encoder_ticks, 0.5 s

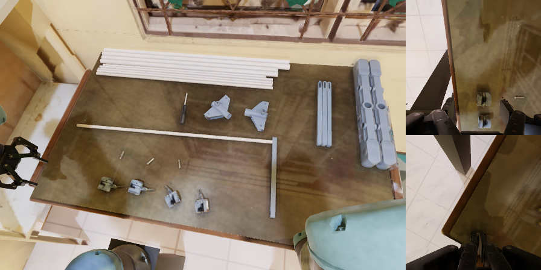R joints 19 -102 154 -143 -90 -11, 208 -475 15, 1 0 -100, 86 51 0, 6. L joints 135 -93 115 -94 -107 139, 215 562 171, 0 -42 -91, 100 -2 1, 65. Camera 102 -15 811, 42 17 -89, 19 -98 -9
2260,891,3796,424,1021,1922,6,3580,995,3360,975,827,3635,65

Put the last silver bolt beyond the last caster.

2323,723,3757,631,1020,1985,0,3580,995,3360,975,827,3635,66
